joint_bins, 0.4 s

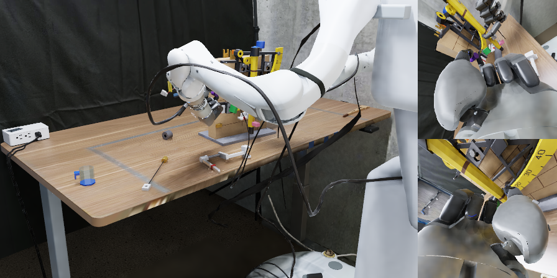R joints -22 -49 -86 -139 -141 22 44, 424 54 170, 99 -15 8, -15 -99 0, 19, tips -78 -148 222, -76 -176 223, -38 -138 130, -17 -140 127, 0 -149 119. L joints 65 40 -22 -110 -63 79 -22, 429 221 203, 8 -98 21, 16 -19 -97, 12, tips -51 159 216, -53 182 218, -22 149 125, -2 151 121, 15 158 110. Camera -520 1135 496, 69 -64 -32, -68 -73 0

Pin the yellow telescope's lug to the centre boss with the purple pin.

128 128 128 128 128 128 128 0 128 128 128 128 128 128 128 128 128 128 128 128 128 128 128 134 126 126 129 84 128 165 0 128 128 128 128 128 128 128 128 128 128 128 128 128 128 128
